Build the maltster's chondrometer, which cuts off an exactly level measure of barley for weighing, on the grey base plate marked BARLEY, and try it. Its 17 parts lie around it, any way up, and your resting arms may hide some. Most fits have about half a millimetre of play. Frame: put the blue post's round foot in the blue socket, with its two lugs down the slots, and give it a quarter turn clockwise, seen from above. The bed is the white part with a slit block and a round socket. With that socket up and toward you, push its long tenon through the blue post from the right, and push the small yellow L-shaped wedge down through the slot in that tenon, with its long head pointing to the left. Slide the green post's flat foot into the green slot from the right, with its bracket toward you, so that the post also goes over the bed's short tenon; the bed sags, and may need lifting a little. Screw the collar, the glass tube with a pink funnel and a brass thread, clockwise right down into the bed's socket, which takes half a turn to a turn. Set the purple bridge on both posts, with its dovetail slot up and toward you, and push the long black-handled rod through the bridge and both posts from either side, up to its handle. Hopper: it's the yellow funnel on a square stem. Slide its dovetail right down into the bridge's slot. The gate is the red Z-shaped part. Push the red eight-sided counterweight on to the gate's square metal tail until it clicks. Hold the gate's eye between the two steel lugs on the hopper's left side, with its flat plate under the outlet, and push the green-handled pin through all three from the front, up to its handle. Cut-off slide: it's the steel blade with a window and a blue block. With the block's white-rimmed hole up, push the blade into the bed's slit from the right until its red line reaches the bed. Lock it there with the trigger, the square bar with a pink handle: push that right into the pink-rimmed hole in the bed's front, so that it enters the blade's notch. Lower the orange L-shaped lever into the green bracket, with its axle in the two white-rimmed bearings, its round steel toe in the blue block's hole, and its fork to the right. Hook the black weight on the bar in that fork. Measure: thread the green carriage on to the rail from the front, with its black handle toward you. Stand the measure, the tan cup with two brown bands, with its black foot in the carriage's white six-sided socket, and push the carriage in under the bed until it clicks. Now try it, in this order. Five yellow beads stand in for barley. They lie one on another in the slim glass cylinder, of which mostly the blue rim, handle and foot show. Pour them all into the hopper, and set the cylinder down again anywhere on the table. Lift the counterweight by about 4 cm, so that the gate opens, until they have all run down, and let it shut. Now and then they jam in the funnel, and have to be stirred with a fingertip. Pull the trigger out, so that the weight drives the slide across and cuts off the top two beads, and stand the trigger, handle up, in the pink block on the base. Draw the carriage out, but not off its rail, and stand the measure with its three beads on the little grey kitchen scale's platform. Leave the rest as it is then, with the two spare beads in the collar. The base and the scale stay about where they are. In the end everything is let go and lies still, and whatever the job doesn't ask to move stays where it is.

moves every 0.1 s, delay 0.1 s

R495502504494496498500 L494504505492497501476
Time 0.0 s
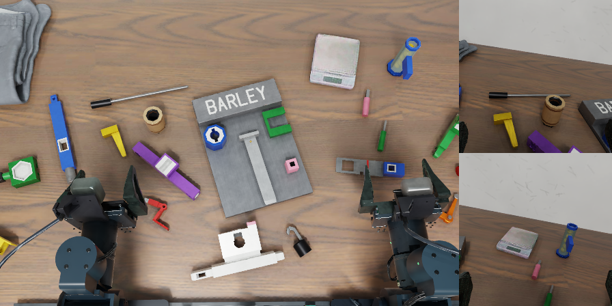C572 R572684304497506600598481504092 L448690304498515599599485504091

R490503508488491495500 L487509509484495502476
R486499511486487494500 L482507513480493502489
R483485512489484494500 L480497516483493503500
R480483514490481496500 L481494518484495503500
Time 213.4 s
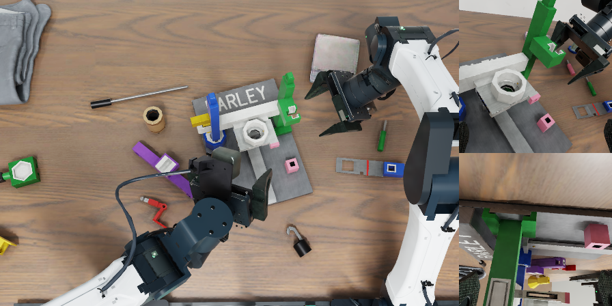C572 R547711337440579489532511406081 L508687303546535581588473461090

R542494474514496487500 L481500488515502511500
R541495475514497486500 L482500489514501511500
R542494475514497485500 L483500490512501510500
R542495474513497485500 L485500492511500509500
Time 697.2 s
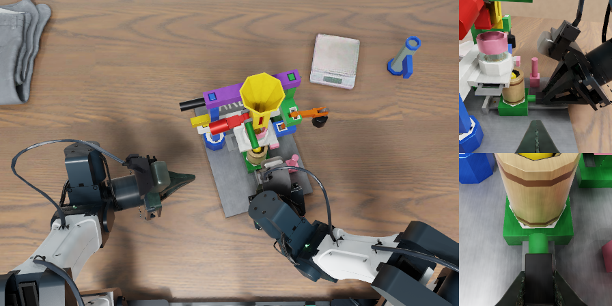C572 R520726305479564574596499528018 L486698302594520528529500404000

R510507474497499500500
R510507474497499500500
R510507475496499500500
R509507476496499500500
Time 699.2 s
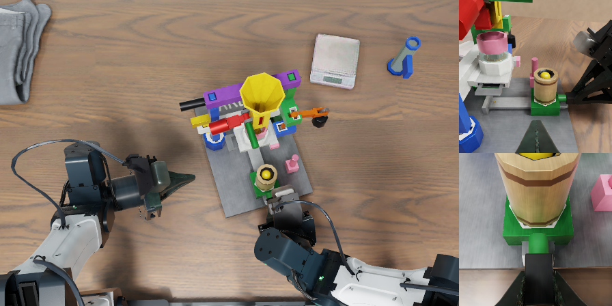C572 R523726293479564574596500528018 L486698302594520528529500404000

R502502498
R501502499
R501502499
R501502499
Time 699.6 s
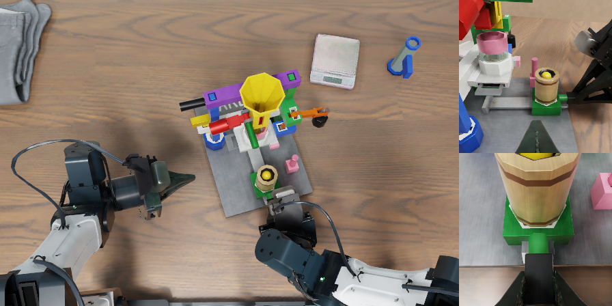C572 R524726293479564574596500528018 L486698302594520528529500404000

R501502499
R501502499
R501502499
R501502499
R501502499
R501502499
R501502499
hold
R501502500500500500514
R501502500500499500514
R499499501501500500508
R496496504
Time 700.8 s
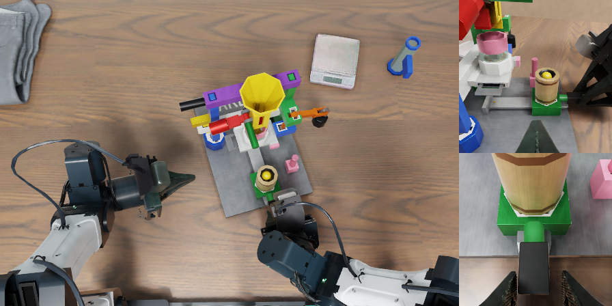C572 R525728292478566572596500528031 L486698302594520528529500404000

R496495505
R496495505
R497489503
R498485502
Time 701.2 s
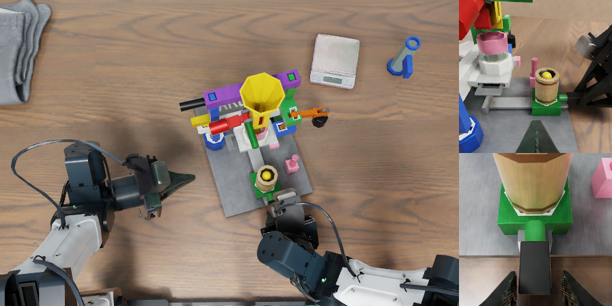C572 R525728292479566572596500528031 L486698302594520528529500404000

R495474507507500503537
R490465513513500506537
R490461520515501505517
R492461524514501504500
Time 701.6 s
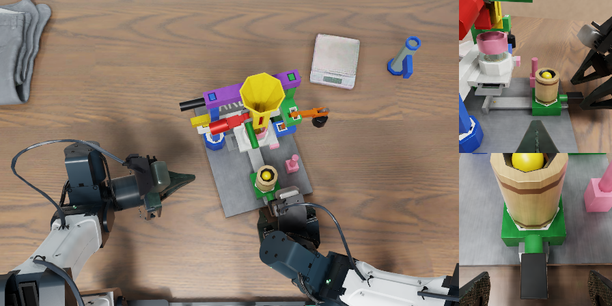C572 R524722294477560577596502528067 L486698302594520528529500404000

R492466524512501502500
R492469524510500502500
R494479516507500501500
R496486510505499500500
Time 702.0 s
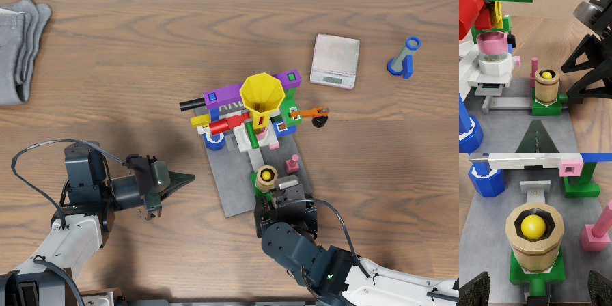C572 R523715300476552582596501527067 L486698302594520528529500404000

R495489506503499500500
R496490505
R496491505
R496491505
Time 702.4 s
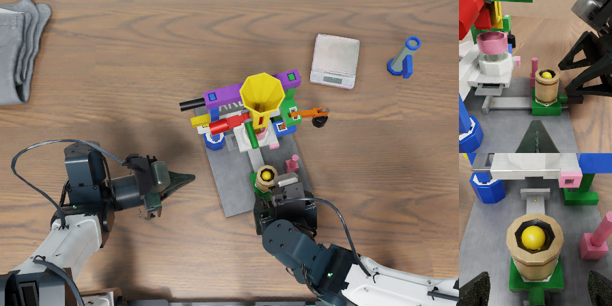C572 R522714300476551582596501528067 L486698302594520528529500404000

R497493504
R499495502
R500497501
R500498501
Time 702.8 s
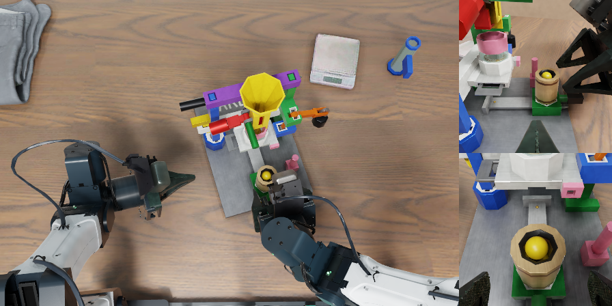C572 R521712301476550583596500528067 L486698302594520528529500404000

hold
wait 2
R497503506
R496506511
R495508510
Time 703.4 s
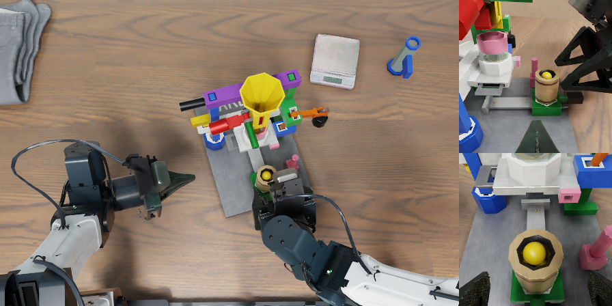C572 R521711304476548584596502526067 L486698302594520528529500404000

R496512507498498498500
R495511506498497499500
R495511507499497499500
R495510503498497499500
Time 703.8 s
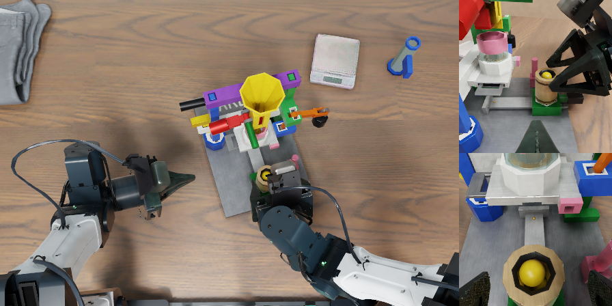C572 R520713307476548584596502526067 L486698302594520528529500404000

R496510502498498498500
R496509503
R496510504
R497510504
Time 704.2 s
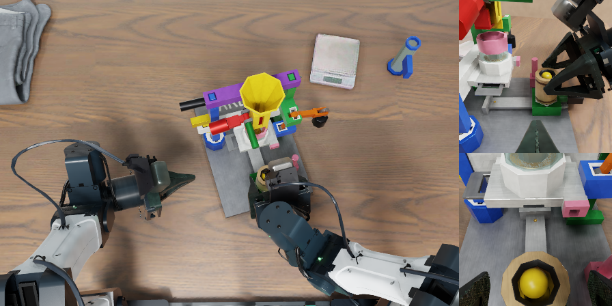C572 R520714308476549584596501526067 L486698302594520528529500404000

R496509503
R497508501
R497507500
R498506499
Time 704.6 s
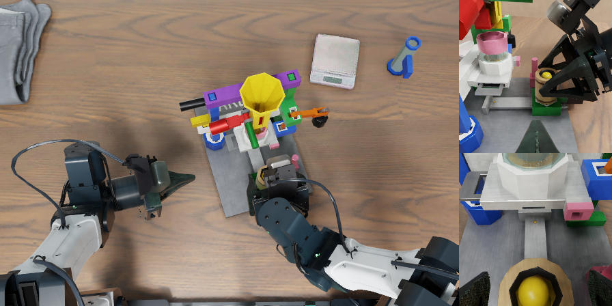C572 R519715309477549584596501527067 L486698302594520528529500404000

R498506499
R498506499
R498506499
R499505499
R499503499
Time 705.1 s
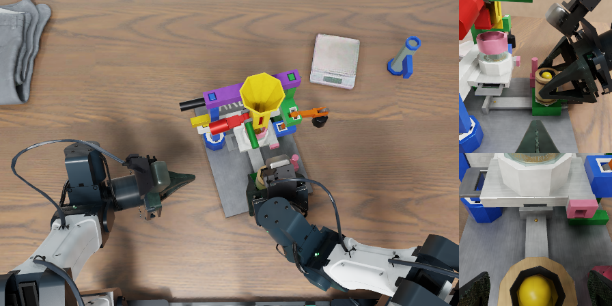C572 R519716309476550583596501527067 L486698302594520528529500404000

hold
hold
hold
hold
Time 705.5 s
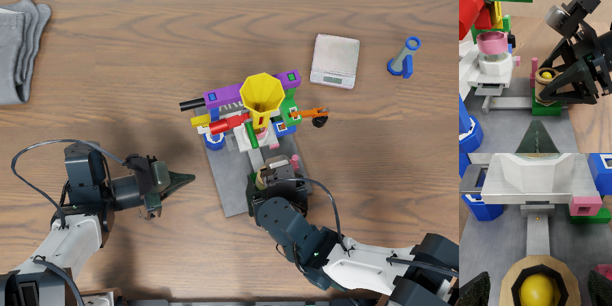C572 R519717309476550583596501528067 L486698302594520528529500404000

R500501499500500500460
R500500500500500500460
R501501499500500500460
R500501499500500500461
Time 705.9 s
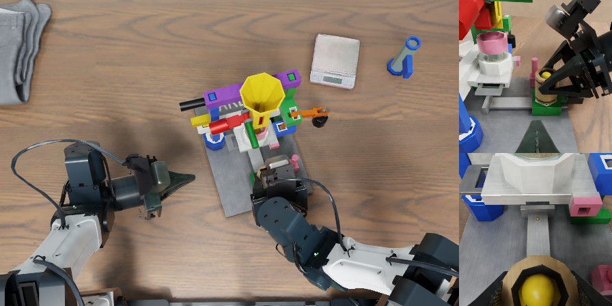C572 R519717309476550583596501528040 L486698302594520528529500404000

R500501499500500500461
R501501499500500500461
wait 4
R501496499
R501491499
R502485500
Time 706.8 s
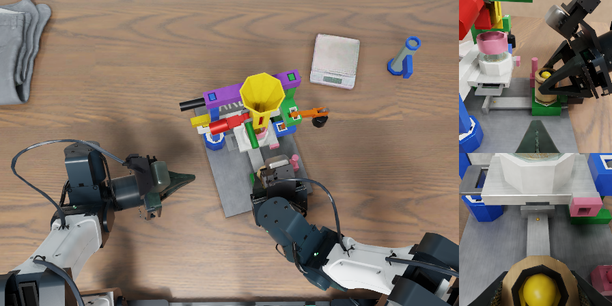C572 R519717309475551582596500528040 L486698302594520528529500404000

R502479501
R508469502501500501490
R514458504503501502490
R530445508505502502490
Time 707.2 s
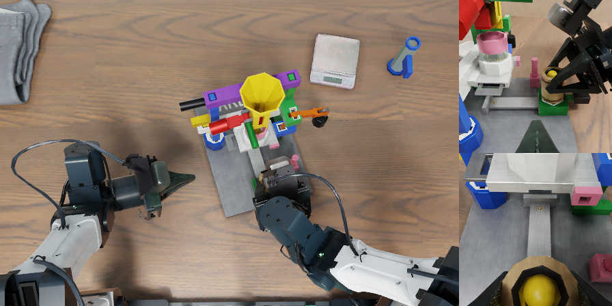C572 R521715306473558577595502532040 L486698302594520528529500404000

R543436512508504502490
R540445514506503502490
R531455514505500502490
R527462515504499502490
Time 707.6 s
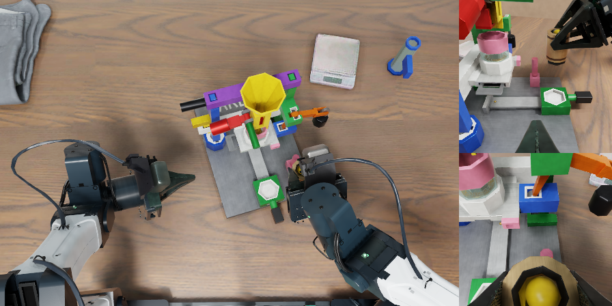C572 R537702309481555581597500524040 L486698302594520528529500404000

R517468511504498502490
R517471515504498502490
R521473519504498502490
R528473524504500501490
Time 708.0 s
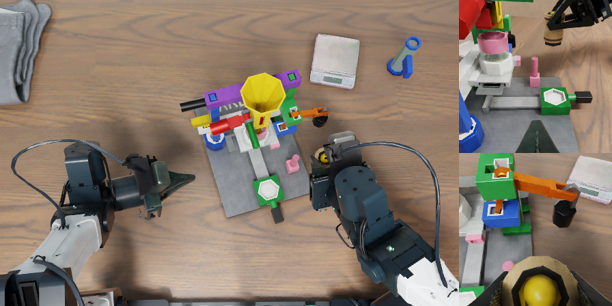C572 R547698314484556581598500520040 L486698302594520528529500404000

R517476518504497501490
R513480521503496500490
R515485526502496500490
R520485534503497500490
